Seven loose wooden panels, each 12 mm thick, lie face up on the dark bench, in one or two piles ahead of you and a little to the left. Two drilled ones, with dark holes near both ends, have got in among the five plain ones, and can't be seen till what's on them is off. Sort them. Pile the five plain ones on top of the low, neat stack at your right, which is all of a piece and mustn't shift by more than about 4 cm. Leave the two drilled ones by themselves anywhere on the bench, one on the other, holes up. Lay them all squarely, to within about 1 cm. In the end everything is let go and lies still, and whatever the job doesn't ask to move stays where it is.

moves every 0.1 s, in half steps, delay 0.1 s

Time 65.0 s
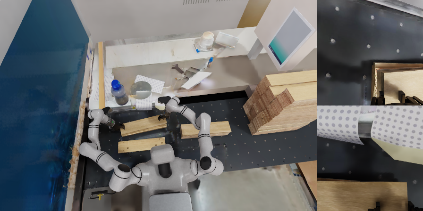C561 R502810387479597509595518526052e560735346 L421810366528596507593471524032e399737308

R484494494 L516494506
R484494494 L516494506
R484494494 L516494506
R484494494 L516494506
R484494494 L514494505
R484494494 L514494505
R484494494 L516494506
R484494494 L516494506
R484494494 L516494506
R497488494 L526488505
R509482491 L538480504
R523474490 L552472503502504496500
R531470489 L560468504502506496500
R541464488498502504500 L570462503504506496500
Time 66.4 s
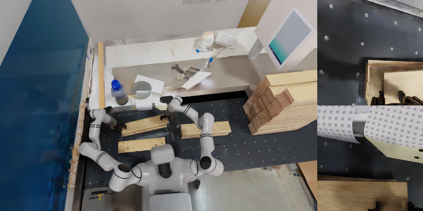C561 R507807386479597509595518526052e566734346 L426807366528596506593472525033e399737309

R548462487498504504500 L576460502502506496500
R550462487499504506500 L578458502503508494500
R549462489 L580460502503506494500
R554466487 L582466502502506496500
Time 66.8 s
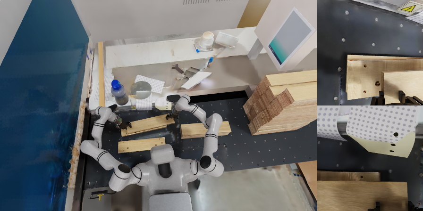C561 R518800384479597509595519524052e576732345 L437800365528596506593472523033e401735312

R554470487500502504500 L584470501504508496500
R556480486 L587478499502508496500
R558486486 L589486499503508494500
R560492486500502504500 L591490499503508494500
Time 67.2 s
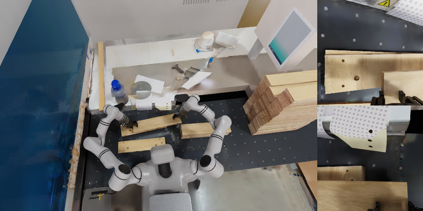C561 R532796382479597509596519523052e587730341 L451796365528596506593472522033e405735316

R558494486 L588492501503506494500
R558496484500504504500 L588492503502506496500
R558496484 L590492503504506496500
R560496484e542508466 L590492501505506494500e547514529
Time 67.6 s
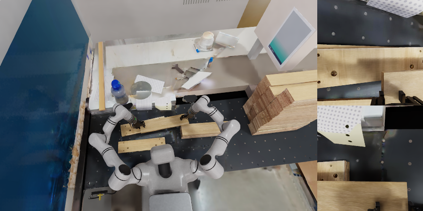C561 R546795380479597510596518520052e598730335 L464796364528596505594472520033e412735322

R560494484498502504500e540508466 L590492501503508494500e549514527
R558498484 L591494499503506494500
R558496484500504504500 L591494499503506494500
R558496484499504506500 L591492499503506494500
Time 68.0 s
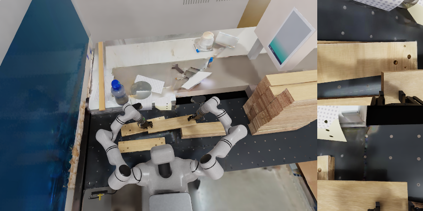C561 R560795378480597510596518519052e606731328 L478795363528596504594472517033e421737327

R558496486 L590492501503504494500
R558496486498504504500 L590492501503504494500
R558496486 L590492501503506494500
R558496484 L591492499503506494500
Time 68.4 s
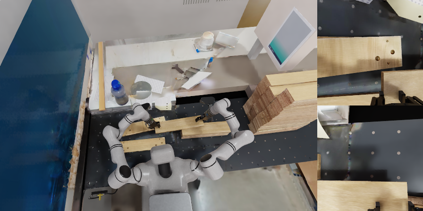C561 R575795375480597510597518517052e612730321 L492795363528596504595472515033e430736331

R558496484500504504500 L591492499503504494500
R558496484500504504500 L591492499503504494500
R558496484 L591492499503504494500
R558496484497502506500 L591492497503504494500
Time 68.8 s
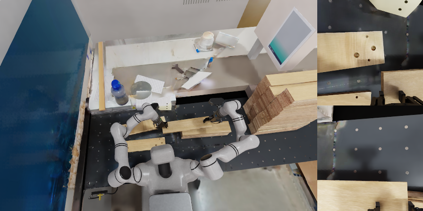C561 R589794373480597511597518516052e617728314 L507795362528596503595472513033e441734334

R556498484497504506500 L589492497502504496500
R556496484500504504500 L589492499502504496500
R556496484 L589492497503504494500
R556496486500502504500 L589494497503504494500
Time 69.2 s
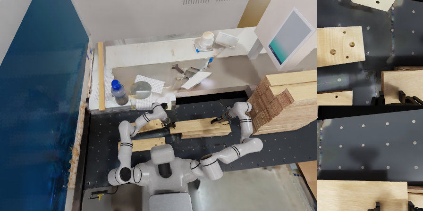C561 R603794371480597512597518514052e619726310 L521795361528596503595472512033e454731334

R554496485497504506500 L587494497501504494500
R548496485497504506500 L581492496500504496500
R544496486 L577492496502504496500
R535498488 L569496497503504494500
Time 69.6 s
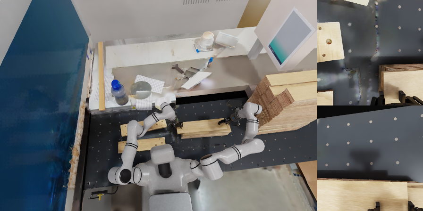C561 R616794369479597512597519511052e620725309 L534795361528596503596472510033e466727333

R529502489 L563500496501504494500
R509500493 L542498498
R499506494 L532504497
R496514496500500504500 L530510499501500494500
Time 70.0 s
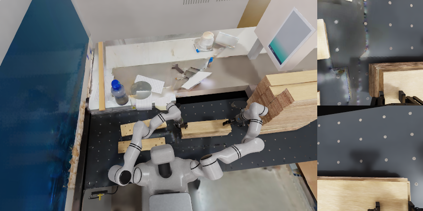C561 R624795367480597512598519511052e619724310 L541796360528596502596472508033e474725330

R492518495 L526512499503500494500
R486518495 L520510500
R490510495 L512504501
R496504496498498502500 L506498501500502498500
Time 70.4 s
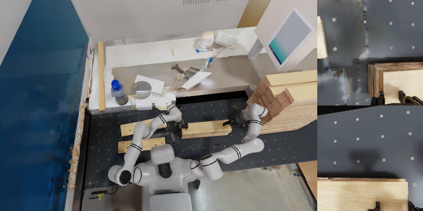C561 R625798368480597513598519510052e619725310 L542799360528596502596472508033e475727329

R500500498 L500496502
L500496502
R502498496 L496494502
R507496495 L490492501
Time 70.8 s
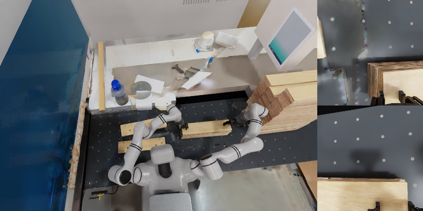C561 R625798368479597512598519510052e619725311 L542798360529596502595471507033e474727330

R511496495 L488494503
R509498495 L489498505
R507498495 L491500505e494490503
R505500494 L494502503e496490504
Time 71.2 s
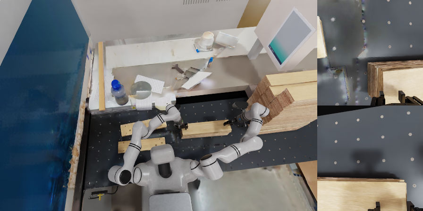C561 R626798368478597512597520511052e618724312 L541797359530595502595470507032e472727330

R505500494 L497498506
R507500493 L497498506
R507500493 L498500504
R505500494
